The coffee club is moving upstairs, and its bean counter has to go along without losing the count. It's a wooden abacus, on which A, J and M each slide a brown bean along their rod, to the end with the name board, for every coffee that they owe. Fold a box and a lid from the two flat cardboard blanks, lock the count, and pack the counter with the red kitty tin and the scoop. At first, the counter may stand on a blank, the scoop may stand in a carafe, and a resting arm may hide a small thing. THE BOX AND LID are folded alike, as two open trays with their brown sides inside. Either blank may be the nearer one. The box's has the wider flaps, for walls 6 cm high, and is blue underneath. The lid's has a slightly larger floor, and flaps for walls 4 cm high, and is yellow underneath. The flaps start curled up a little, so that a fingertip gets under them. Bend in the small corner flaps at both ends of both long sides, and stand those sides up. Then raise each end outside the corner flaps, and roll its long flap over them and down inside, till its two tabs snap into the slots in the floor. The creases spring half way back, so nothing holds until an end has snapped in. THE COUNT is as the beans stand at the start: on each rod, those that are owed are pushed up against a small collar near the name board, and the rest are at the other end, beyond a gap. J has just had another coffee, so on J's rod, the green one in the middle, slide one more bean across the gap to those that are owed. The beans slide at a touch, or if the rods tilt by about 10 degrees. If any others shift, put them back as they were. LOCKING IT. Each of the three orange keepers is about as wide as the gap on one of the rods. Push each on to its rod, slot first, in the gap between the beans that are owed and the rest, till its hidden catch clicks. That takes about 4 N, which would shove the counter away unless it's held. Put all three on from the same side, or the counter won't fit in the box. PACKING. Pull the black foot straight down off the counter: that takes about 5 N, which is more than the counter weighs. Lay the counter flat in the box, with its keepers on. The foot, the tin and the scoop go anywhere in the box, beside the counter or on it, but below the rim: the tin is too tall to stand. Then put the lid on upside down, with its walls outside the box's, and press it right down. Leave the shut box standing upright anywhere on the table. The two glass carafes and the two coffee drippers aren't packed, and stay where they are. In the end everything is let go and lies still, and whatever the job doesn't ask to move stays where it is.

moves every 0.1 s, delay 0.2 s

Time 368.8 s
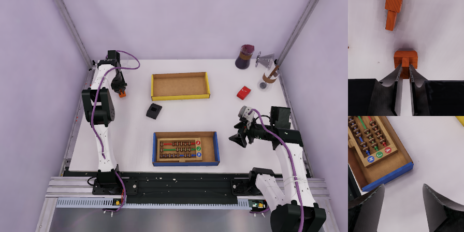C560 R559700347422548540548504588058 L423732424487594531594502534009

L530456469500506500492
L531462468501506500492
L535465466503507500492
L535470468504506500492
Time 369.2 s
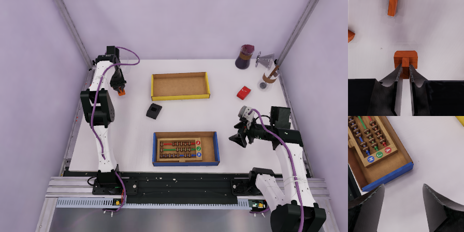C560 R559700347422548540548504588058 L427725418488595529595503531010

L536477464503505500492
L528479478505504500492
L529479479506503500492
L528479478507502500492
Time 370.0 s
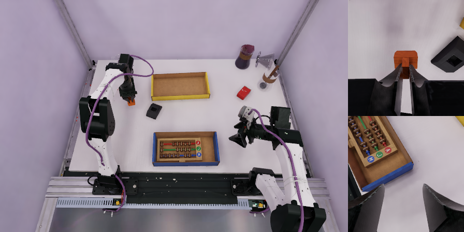C560 R559700347422548540548504588058 L444720398492596528598502519010

L530484469505502501492
L524484475505501501492
L525482476506501500492
L524483475506500500492
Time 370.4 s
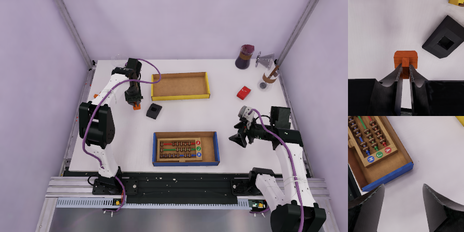C560 R559700347422548540548504588058 L451718392493595529599503515010

L527486467505501501492
L523485474505501501492
L524485474505501500492
L522487472504500501492
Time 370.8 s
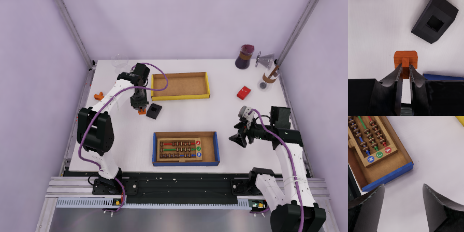C560 R559700347422548540548504588058 L460716383495595531599502510010

L525489464503500501492
L520489471503500501492
L520488469503500501492
L519490469503499501492
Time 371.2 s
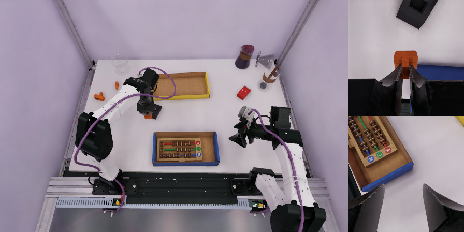C560 R559700347422548540548504588058 L469715375497595532600501506010

L522492462502499502492
L518492468
L517492468502499501492
L516493468503498501492
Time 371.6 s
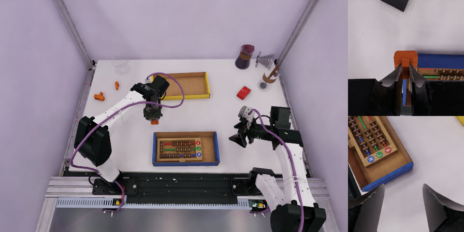C560 R559700347422548540548504588058 L477714367498595533600501502010

L519494464503499502492
L517493469503499502492
L512495474503498501492
L506497480503496501492
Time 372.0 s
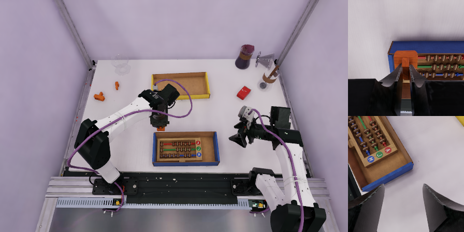C560 R559700347422548540548504588058 L485714358499594533600501499010

L504498481503497502492
L505498481503498502492
L503497485503498501492
L499499489503497502492
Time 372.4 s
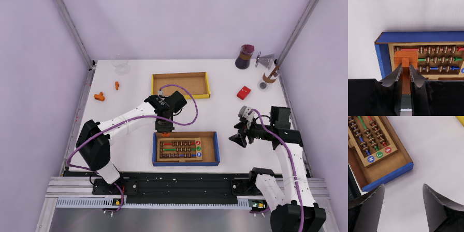C560 R559700347422548540548504588058 L488715354499594533600501500010

L496501492503497502492
L497502493503498502492
L498504493503498501492
L500504495504499501492
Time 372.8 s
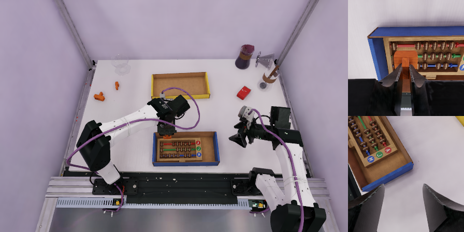C560 R559700347422548540548504588058 L489716351498595533600502500010

L500503496504499500492
L500500498504499500492
L499498499504498500492
L499496499504499500492
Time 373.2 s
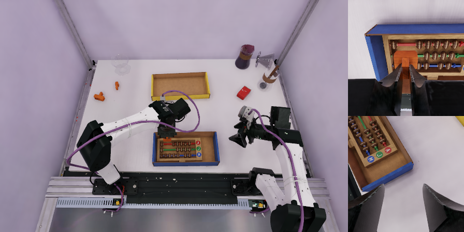C560 R559700347422548540548504588058 L489719349497595532600503500010

L499496499504499501492
L498496498504499501492
L498496498504499501492
L498496498504499501492
L498496499503499501492
L497496499503499501492
L498496499503499501492
L498496499503499501492
L498496499503499501492
L498496499503499501492
L498496499503499501492
L497496499503499501492
L498496498
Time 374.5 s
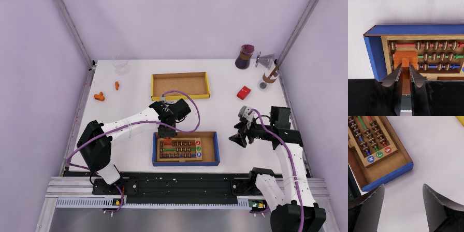C560 R559700347422548540548504588058 L490719350497594533600503501010

L497497499
L497497499
L497497499
L497497498
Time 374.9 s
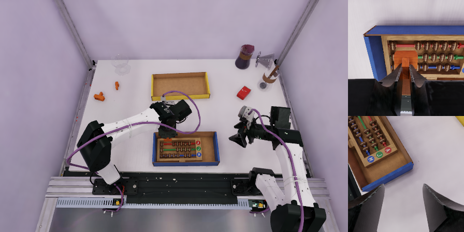C560 R559700347422548540548504588058 L490719350497594535600503501010

L497497498
L497497498
L497497498
L497497498
L497497498
L498498499
L498500499
L499501499
